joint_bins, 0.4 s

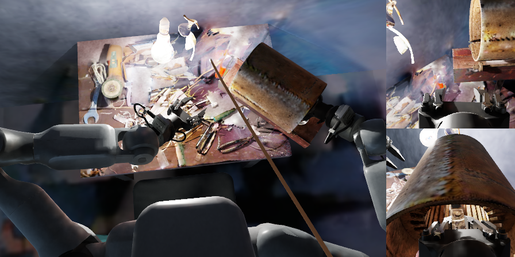R joints 31 -23 -67 113 53 -12 -46, 429 -369 364, 64 53 -56, 74 -64 23, 26. L joints 137 54 -96 -127 -112 10 -42, 429 -91 345, 56 -60 -58, -73 -69 0, 59. Camera 105 -43 1339, 24 -2 -97, -10 -100 0

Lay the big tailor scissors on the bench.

130 119 136 121 142 116 107 0 128 128 128 128 128 128 128 172
